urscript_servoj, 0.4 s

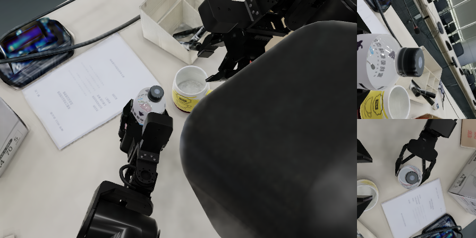R joints 1 -42 14 -140 24 65 77, 379 -194 267, 29 46 -84, 92 -37 12, 48. L joints -8 21 -54 -92 4 14 9, 441 -76 128, 74 -59 -32, -67 -67 -31, 66. Camera 73 119 944, 34 -26 -90, -61 -79 0
servoj([0.0150, -0.7246, 0.2398, -2.4351, 0.4201, 1.1276, 1.3447]) # right
rq_move(142) # right
servoj([-0.1381, 0.3589, -0.9475, -1.6128, 0.0716, 0.2386, 0.1658]) # left
rq_move(99) # left

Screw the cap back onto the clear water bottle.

servoj([0.0236, -0.7302, 0.2215, -2.4369, 0.4164, 1.1224, 1.3477]) # right
rq_move(141) # right
servoj([-0.1224, 0.3421, -0.8349, -1.4536, 0.3156, 0.0198, -0.0342]) # left
rq_move(196) # left
